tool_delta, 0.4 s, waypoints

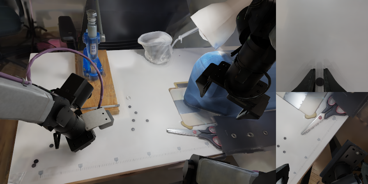R 248 335 287, 9 99 10, 77 -1 -64, 89. L -74 548 285, 30 93 20, 52 1 -85, 10. Camera 563, 10 74 66, 99 -14 0

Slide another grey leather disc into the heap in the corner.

R500500500500500500501 L440507487498492500499
